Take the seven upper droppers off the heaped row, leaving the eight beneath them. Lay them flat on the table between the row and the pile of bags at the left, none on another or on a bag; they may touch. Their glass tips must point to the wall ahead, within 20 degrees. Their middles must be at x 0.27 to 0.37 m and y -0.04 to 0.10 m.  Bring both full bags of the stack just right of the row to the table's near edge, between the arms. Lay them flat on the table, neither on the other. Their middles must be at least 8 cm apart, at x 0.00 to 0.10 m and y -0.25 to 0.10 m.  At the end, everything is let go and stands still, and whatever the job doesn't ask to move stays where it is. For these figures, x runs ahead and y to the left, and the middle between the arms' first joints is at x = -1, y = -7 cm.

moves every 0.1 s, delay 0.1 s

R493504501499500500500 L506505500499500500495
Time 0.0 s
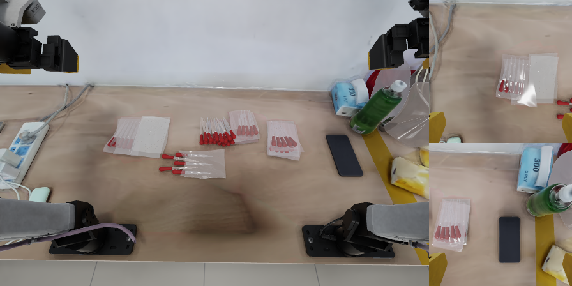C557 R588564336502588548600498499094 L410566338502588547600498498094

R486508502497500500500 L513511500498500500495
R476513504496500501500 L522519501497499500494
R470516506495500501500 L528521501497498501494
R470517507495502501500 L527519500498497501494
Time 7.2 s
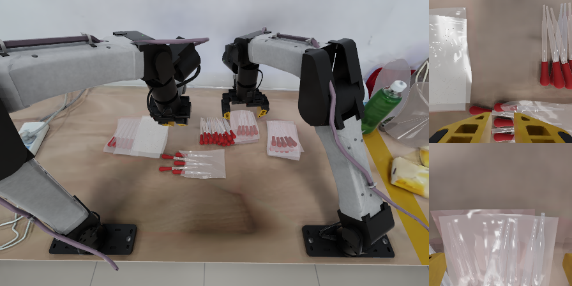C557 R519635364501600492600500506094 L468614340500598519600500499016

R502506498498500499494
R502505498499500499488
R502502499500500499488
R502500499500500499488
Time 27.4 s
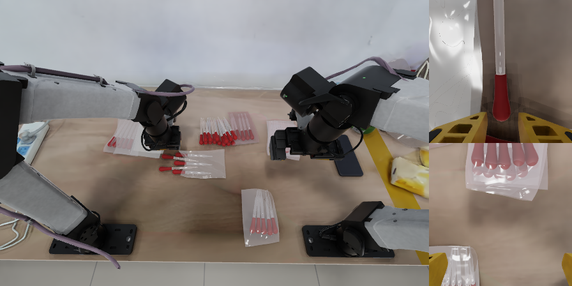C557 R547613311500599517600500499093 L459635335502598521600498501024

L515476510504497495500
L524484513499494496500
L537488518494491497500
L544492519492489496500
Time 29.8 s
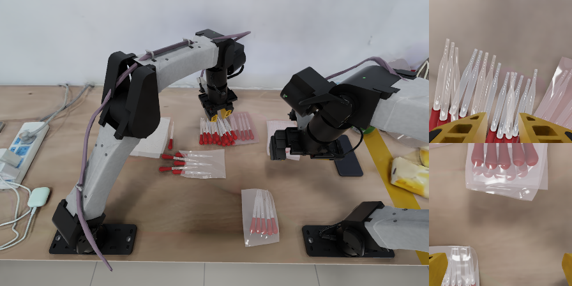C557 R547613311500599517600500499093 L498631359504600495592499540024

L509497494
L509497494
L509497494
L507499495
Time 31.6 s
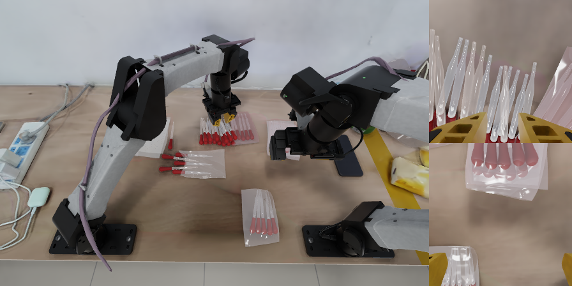C557 R547613311500599517600500499093 L501635356503600491592501539024

L500507500
L499506499
L499506499
L498506498499502501495
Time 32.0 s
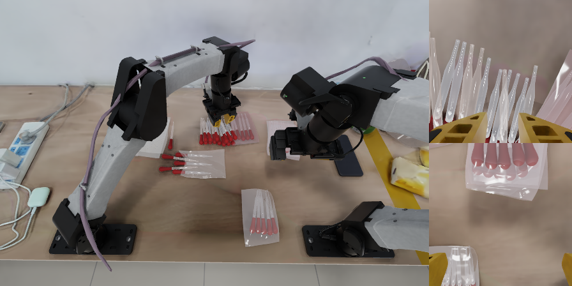C557 R547613311500599517600500499093 L501635356503600491592501539024

L498506498499502501495
L498505498499502501494
L499505498499502501494
L499504498499502501494
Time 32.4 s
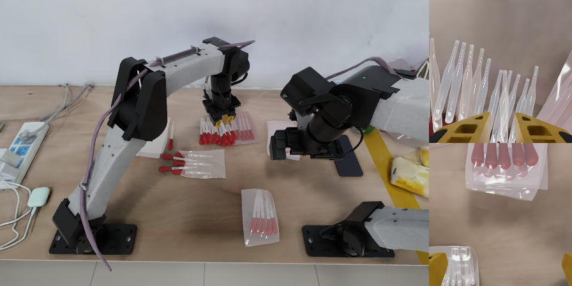C557 R547613311500599517600500499093 L501636356503600491592501539016

L499504498499501501495
L499502499500501501495
L499501499500501500495
L499500499500500500495
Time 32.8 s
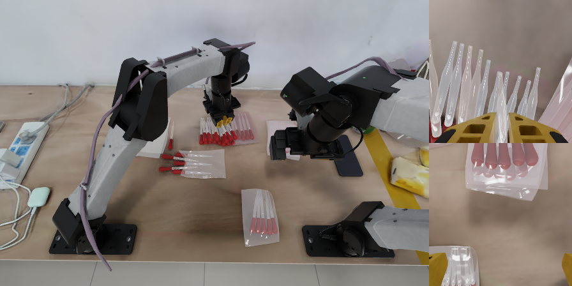C557 R547613311500599517600500499093 L501637356502600490593502537007

L499500499500500500495
L499501499500500500495
L499501499500500500495
L499500499500500501495
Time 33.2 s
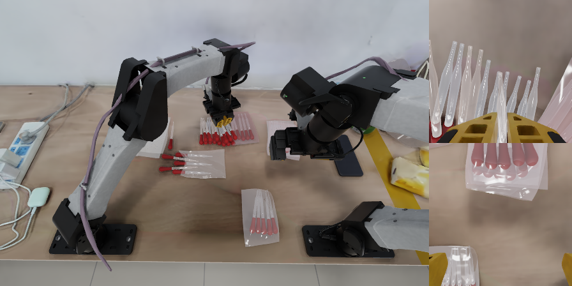C557 R547613311500599517600500499093 L501637356502600490593501537006

L499500499500500501507
hold
hold
hold
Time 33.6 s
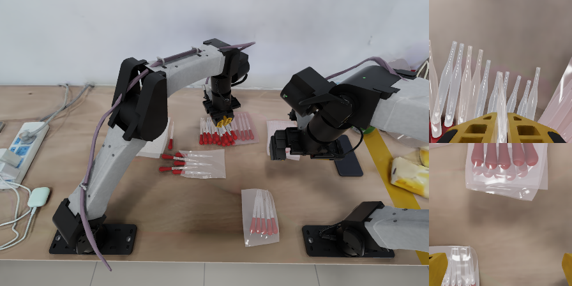C557 R547613311500599517600500499093 L501637356502600490593501537006

hold
L500497499500500499500
L501493500
L501487501502500498500
L503481503504500497500
L504470504505500495500
L505460505507500494500
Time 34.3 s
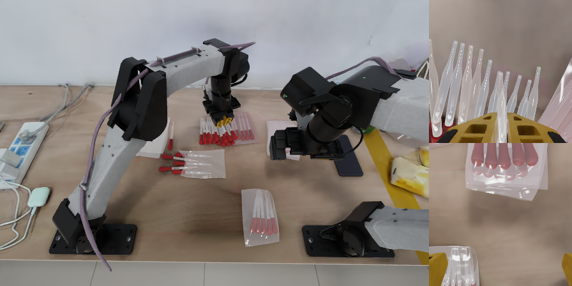C557 R547613311500599517600500499093 L501636356502600490593501537006

L496451505509504493500
L487443505510507492500
L475445505511511493500
L469452508511514494500
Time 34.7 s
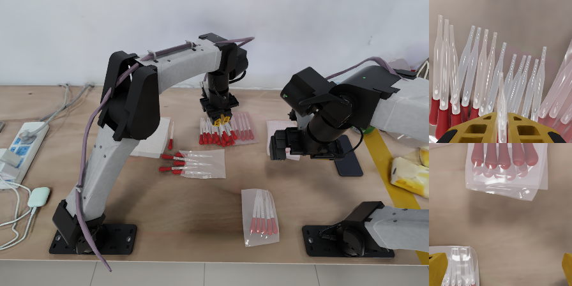C557 R547613311500599517600500499093 L498630353504600492595499532006

L459467508509515497500
L454479509509516498500
L465483509508513499500
L466485508508513499500
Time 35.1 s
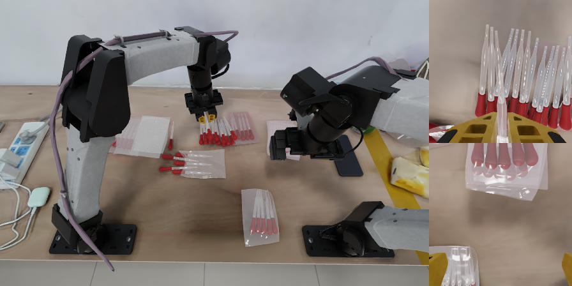C557 R547613311500599517600500499093 L487626351505600494598496518006

L466487509509513499500
L467486508508511500500
L470488511508510500500
L475490512508509499500
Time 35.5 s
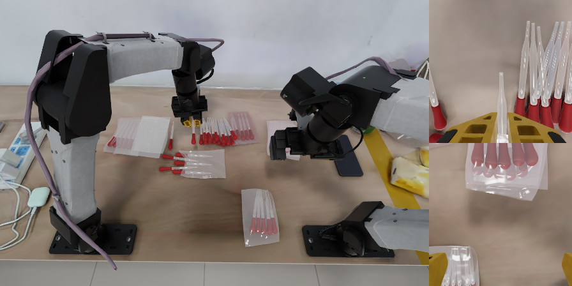C557 R547613311500599517600500499093 L477629350503600494600497506006

L477491511507508500500
L479489512507506500500
L485488513507504499500
L488487513507502498500
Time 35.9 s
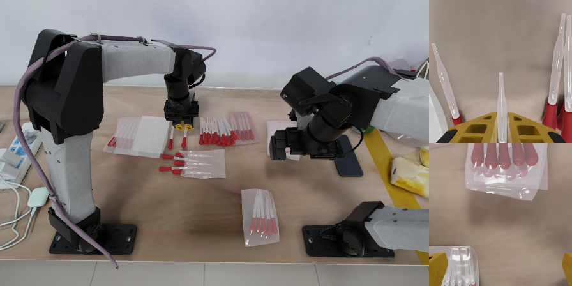C557 R547613311500599517600500499093 L471633349501600492600499497006

L491487513507500498500
L492487513507499498500
L492487514506498498500
L491488514506498499500
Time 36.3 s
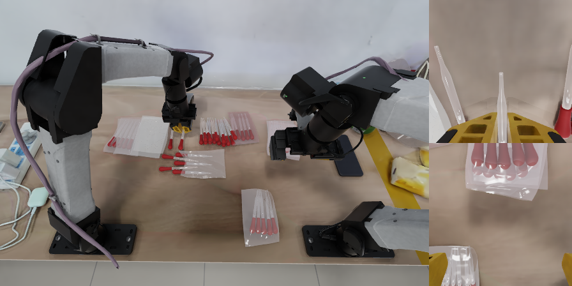C557 R547613311500599517600500499093 L469635348501600492600499495006

L491489513506498499500
L493489513506498499500
L495487513506499499500
L495487513506499499500
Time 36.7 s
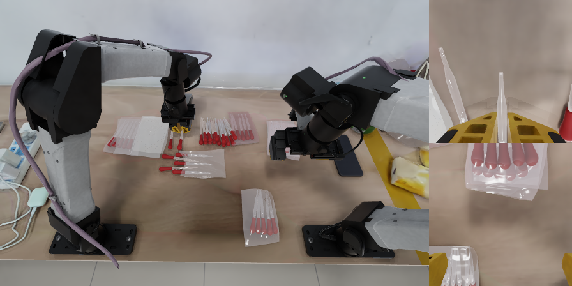C557 R547613311500599517600500499093 L468635348501600492600499495006

L495487513506498499500
L495487513506498499500
L496487511505498499500
L498488508505499499500
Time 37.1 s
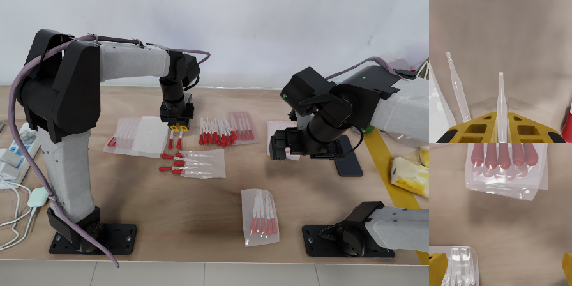C557 R547613311500599517600500499093 L467635350501600493600499496006

L501490506504500499500
L502494504
L501498502
hold
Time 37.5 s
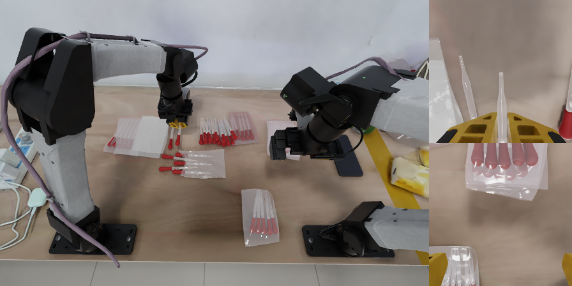C557 R547613311500599517600500499093 L467632351501600497600499496006

L501499501
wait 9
L498508500498498501500
L496516499496497502500
L496520499495497502500
L496524499494497502500
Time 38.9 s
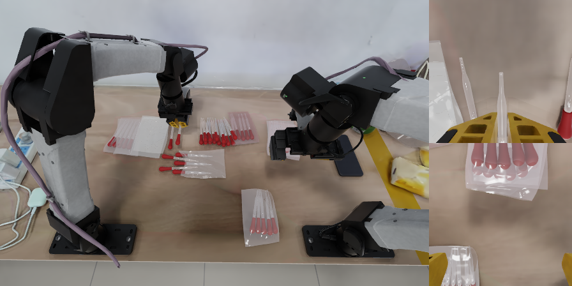C557 R547613311500599517600500499093 L467632352501600497600499496006

L497524498494498502500
L498522497495498502500
L499517498496498501500
L499515498496498501500
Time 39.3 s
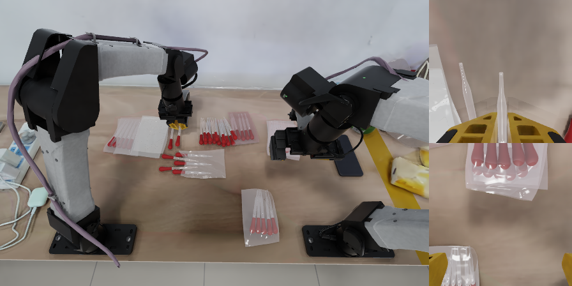C557 R547613311500599517600500499093 L466635352500600496600499497006

L499515497496498501514
L499515497496498501509
L499515497496498501500
L499513497497498501500
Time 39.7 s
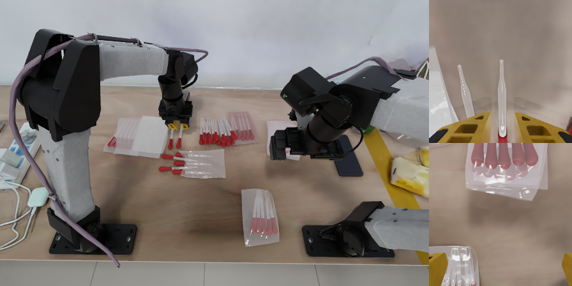C557 R547613311500599517600500499093 L466636352500600495600500497016

L499507498
L500503498
L499502498
L500498499500500500500
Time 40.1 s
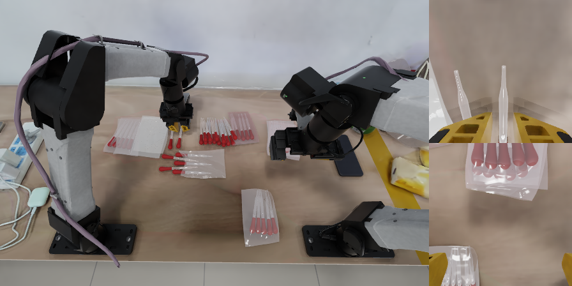C557 R547613311500599517600500499093 L466638352499600494600501499015

L500494500501501499500
L501487502503501498500
L502479504505501497500
L503473505507501497500
L504467506509501496500
L513468505506497496510
L523474503502494497510
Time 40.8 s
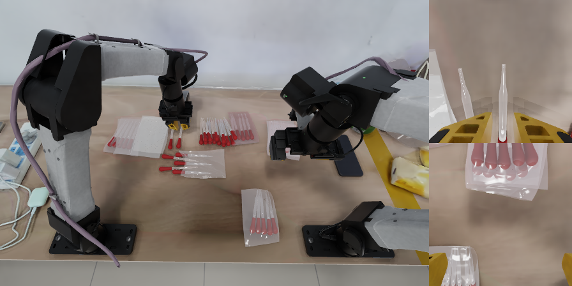C557 R547613311500599517600500499093 L466635353501600496600499499018

L535480501498490498505
L541489497495489498500
L540499493492490499500
L527501492494492499500
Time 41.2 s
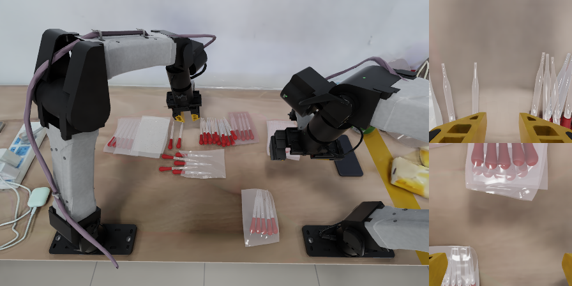C557 R547613311500599517600500499093 L475629355503600496600498509025

L522500494496493499500
L520498493496494499500
L521498493496495499500
L520500491496497500500
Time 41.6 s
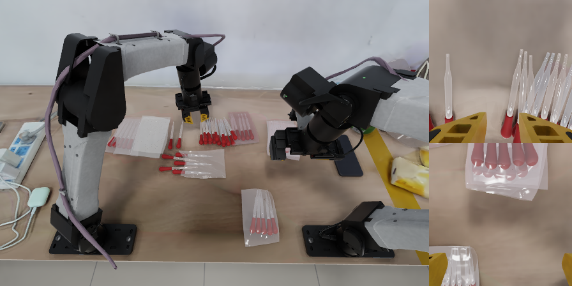C557 R547613311500599517600500499093 L481630355504600491598498517025

L515500491497498500500
L513501492
L511501491
L511503491
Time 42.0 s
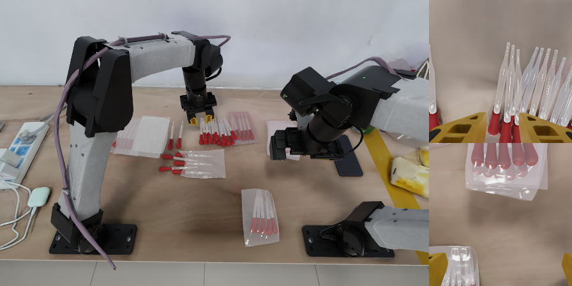C557 R547613311500599517600500499093 L484631354504599489598499521025

L511504490
L510504490
L508504491
L506504492
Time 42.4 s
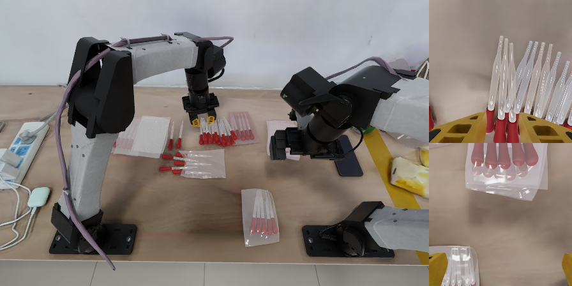C557 R547613311500599517600500499093 L486631353504599489598498521025

L505504492
L504504492
L504504492
L503504493
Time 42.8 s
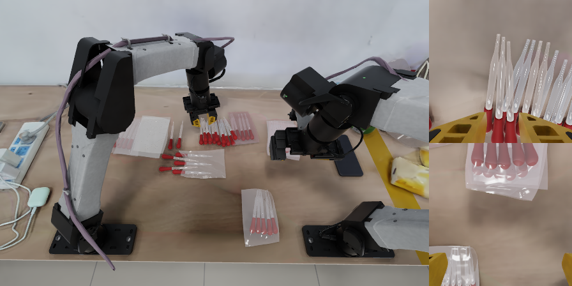C557 R547613311500599517600500499093 L486631352504599489598498521025

L501504495
L500503497
L499502498
hold
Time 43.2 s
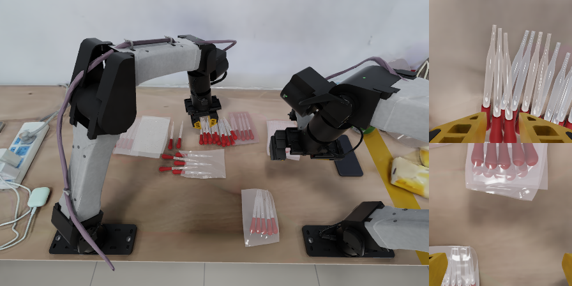C557 R547613311500599517600500499093 L487632351504599488598499520025

hold
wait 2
L502501500
L503503500500501500500
L502506500
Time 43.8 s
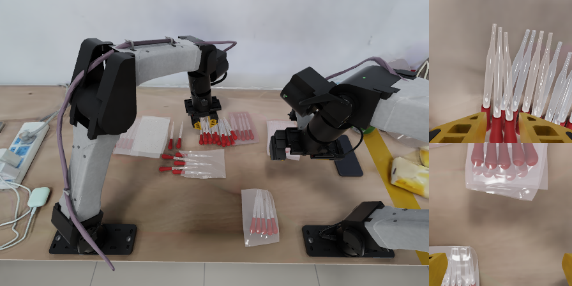C557 R547613311500599517600500499093 L487632351503599488598499520025

L501508500
L500509500499501501500
L499509500
L499509500498501501500
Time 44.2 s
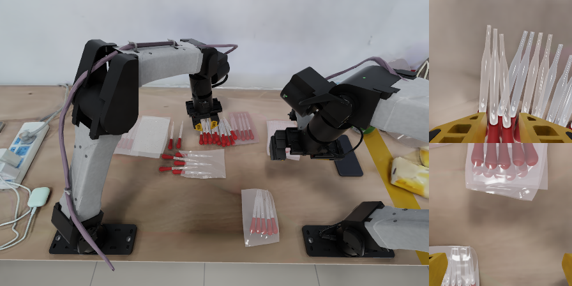C557 R547613311500599517600500499093 L488635351503599487598499519025

L500507501
L500504501
L500501502
L500500502500500500495
